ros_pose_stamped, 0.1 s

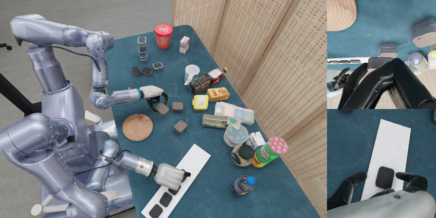R 385 -316 64, 51 28 -82, 68 -71 18, 52, tips 8 91 124, -2 133 145, -13 80 91, -31 83 85, -46 81 73. L 402 -15 106, 30 -62 -72, 90 44 0, 46, tips 13 92 121, 31 131 139, 33 73 86, 42 80 64, 58 79 56. Camera 252 -503 907, 17 50 -85, 95 -32 0
right_pose: {position: {x: 0.3848, y: -0.3163, z: 0.0640}, orientation: {x: -0.873, y: -0.381, z: -0.302, w: 0.028}}
right_gripper: {position: 0.0517}
right_thumb: {thumb_x: 0.0080, thumb_y: 0.0906, thumb_z: 0.1244}
right_index: {index_x: -0.0024, index_y: 0.1330, index_z: 0.1447}
right_middle: {middle_x: -0.0133, middle_y: 0.0802, middle_z: 0.0914}
right_ring: {ring_x: -0.0309, ring_y: 0.0832, ring_z: 0.0849}
right_little: {little_x: -0.0456, little_y: 0.0815, little_z: 0.0733}
left_pose: {position: {x: 0.4021, y: -0.0154, z: 0.1057}, orientation: {x: 0.492, y: 0.787, z: -0.196, w: 0.316}}
left_gripper: {position: 0.0458}
left_thumb: {thumb_x: 0.0130, thumb_y: 0.0923, thumb_z: 0.1207}
left_index: {index_x: 0.0306, index_y: 0.1311, index_z: 0.1385}
left_middle: {middle_x: 0.0326, middle_y: 0.0726, middle_z: 0.0861}
left_ring: {ring_x: 0.0422, ring_y: 0.0801, ring_z: 0.0643}
left_little: {little_x: 0.0575, little_y: 0.0794, little_z: 0.0564}

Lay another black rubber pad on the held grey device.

right_pose: {position: {x: 0.3851, y: -0.3184, z: 0.0583}, orientation: {x: -0.881, y: -0.362, z: -0.300, w: 0.040}}
right_gripper: {position: 0.0595}
right_thumb: {thumb_x: 0.0080, thumb_y: 0.0910, thumb_z: 0.1238}
right_index: {index_x: -0.0024, index_y: 0.1325, index_z: 0.1446}
left_pose: {position: {x: 0.4032, y: -0.0156, z: 0.1050}, orientation: {x: 0.481, y: 0.794, z: -0.192, w: 0.318}}
left_gripper: {position: 0.0257}
left_thumb: {thumb_x: 0.0132, thumb_y: 0.0916, thumb_z: 0.1215}
left_index: {index_x: 0.0306, index_y: 0.1309, index_z: 0.1385}
